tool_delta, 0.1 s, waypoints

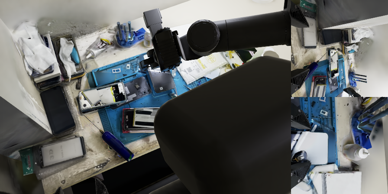R 39 819 440, -11 94 32, 95 0 31, 70. L -162 692 39, -20 50 84, 97 0 23, 85. Camera 862, 0 93 36, 100 0 0

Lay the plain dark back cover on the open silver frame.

R503501499499500501494 L501501500500500500501
